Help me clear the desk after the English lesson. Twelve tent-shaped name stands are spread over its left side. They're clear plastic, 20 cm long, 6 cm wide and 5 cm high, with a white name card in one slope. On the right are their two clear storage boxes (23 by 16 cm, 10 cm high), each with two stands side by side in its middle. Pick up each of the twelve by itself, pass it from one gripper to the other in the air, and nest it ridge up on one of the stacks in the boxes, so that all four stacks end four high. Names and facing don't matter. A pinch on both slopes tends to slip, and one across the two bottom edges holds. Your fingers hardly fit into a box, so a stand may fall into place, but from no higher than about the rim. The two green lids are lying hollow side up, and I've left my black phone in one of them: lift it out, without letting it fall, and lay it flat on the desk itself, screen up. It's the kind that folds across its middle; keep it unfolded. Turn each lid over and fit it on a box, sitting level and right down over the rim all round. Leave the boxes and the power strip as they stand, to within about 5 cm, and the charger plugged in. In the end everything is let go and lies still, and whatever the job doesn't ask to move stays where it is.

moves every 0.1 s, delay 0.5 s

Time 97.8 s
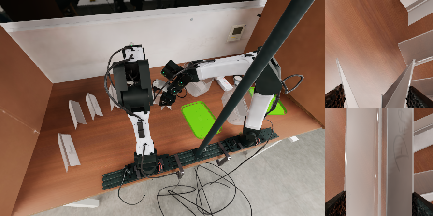C553 R499639366452587512525501597058 L472636375500600499526501597057

L500500500500500500511
R499495499
R499495499
R499495499
R505495497 L491501502
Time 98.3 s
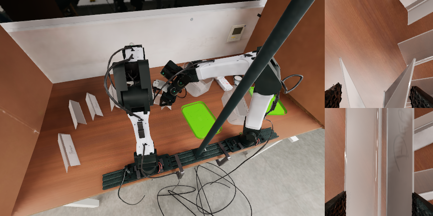C553 R499640366454588512527500596057 L472636375500600499526501596070

R512495496 L482501504
R526494493 L477503513500505500500
R537492490 L473506521500510501500
R542489495501500503500 L488513524500516501500
R544489501501502503500 L504519522498519502500
R537493503501502503500 L510517518499517502500
R533496512500504502500 L514515522500519502500
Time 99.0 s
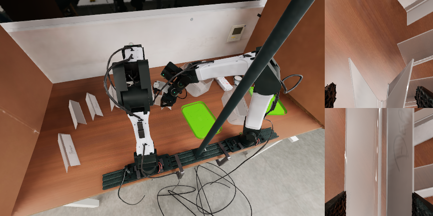C553 R502642365456589513527500596057 L471635376500600500527500596076

R530498521500506502500 L515515523501520503500
R527499523500507502500 L513516522500518503500
R528499524500507502500 L514517521500518503500
R528498526500508502500 L514517522501519504500
R525498525500507502500 L512516521501517504500
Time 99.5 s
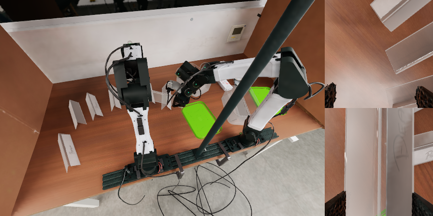C553 R517639364455588515531499595058 L470637382500600502544498590076

R526498525500508502500 L513517521500518504500
R527498526500508502500 L514517523500519504500
R525498523500507502500 L512517521501518504500
R525498524500508502500 L514517521501519504500
R525498526500508502500 L514517522501519504500
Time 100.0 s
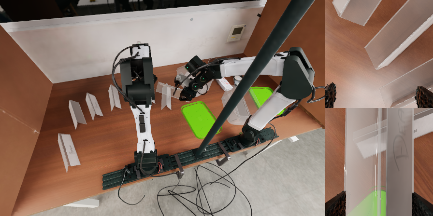C553 R528639376458588521544499590058 L478640389500600505564496577076

R523498525500507502500 L513517522501518504500
R523498527500508502500 L514519521500518504500
R523498530500508502500 L515519522501519504500
R520498530500508501500 L513518521501518504500
R521498531501508501500 L514518521501519504500
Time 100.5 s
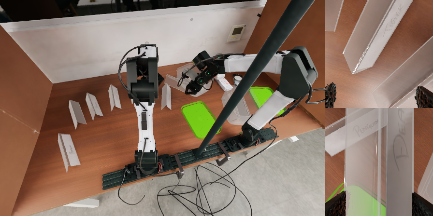C553 R538639388461588527556499583058 L486642395499600508579496561076

R522498532501508501500 L515519523501519504500
R521499530500508501500 L514519522501518504500
R522499531500508501500 L516520522501519504500
R522499530500508501500 L516520522501518504500
R522499529500508501500 L515519521501517504500
